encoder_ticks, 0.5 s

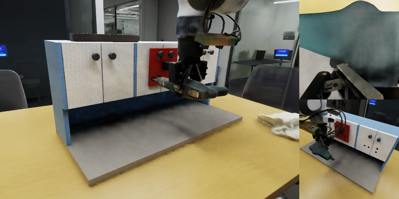R joints -2 2 20 -128 -1 129 9, 498 165 193, -3 1 -100, -16 99 1, 68. Camera 43 545 360, 83 -46 -31, -47 -88 3
2028,2065,2276,596,2040,3512,2155,68

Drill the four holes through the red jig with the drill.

2029,2098,2274,650,2028,3487,2160,29
